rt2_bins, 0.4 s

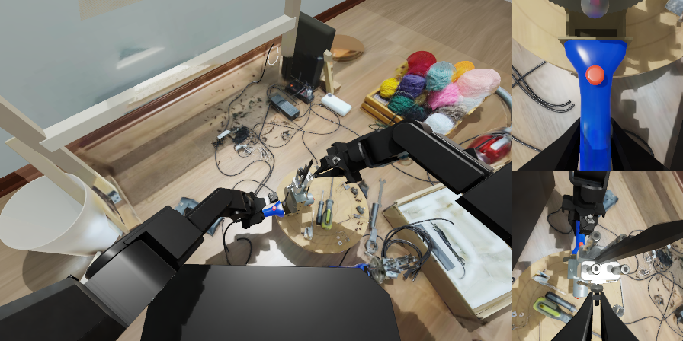R 519 -129 233, 4 62 -78, 92 28 26, 7. L 476 26 22, 13 -44 -89, -96 -29 0, 27. Base. Camera 218 28 768, 50 2 -87, 2 -100 -1

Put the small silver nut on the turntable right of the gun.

0 128 127 128 132 128 129 255 128 128 128 128 128 128 211 128 128 128
